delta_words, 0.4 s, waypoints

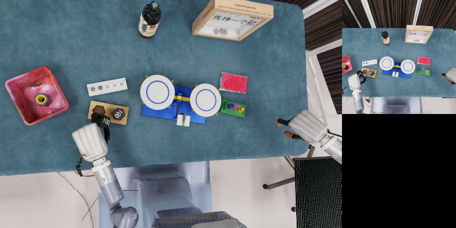R 622 743 -9, -18 97 -19, -71 1 70, 28, tips -13 97 122, -27 126 139, -29 76 89, -43 78 74, -58 79 61. L -27 823 13, 39 70 60, -47 -41 78, 40, tips 7 92 124, 26 125 144, 23 80 76, 40 82 68, 57 81 60. Camera 894, 25 97 5, 97 -25 0

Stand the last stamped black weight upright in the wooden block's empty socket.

R right 0 open 4t500500499i500499500 L left 6 up 6 away 26 ccw 8 tipright 13 close 40t500500500i500501500
